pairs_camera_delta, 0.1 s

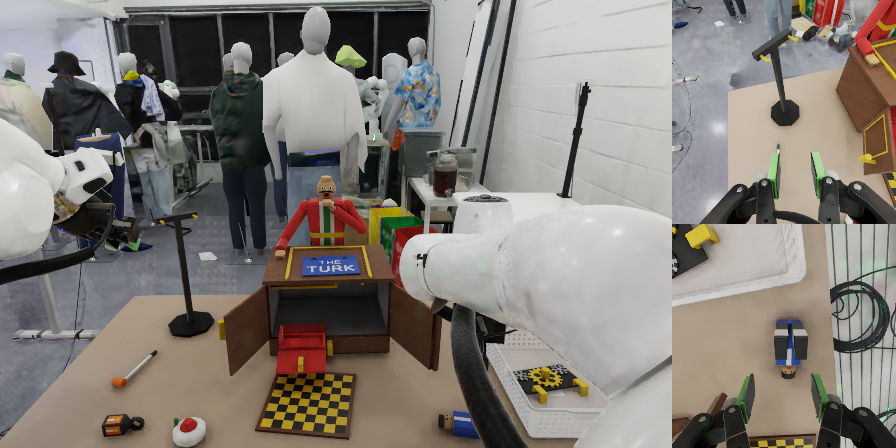R 241 284 767, 4 94 33, -16 34 -93, 62. L -396 35 800, 13 42 90, 98 5 -17, 33. Camera 623, -1 -94 -33

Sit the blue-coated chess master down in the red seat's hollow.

R: position x=-4 y=+18 z=-1 rotation rx=-0.5 ry=+1.0 rz=+1.5 grip=+1 | L: grip=-1
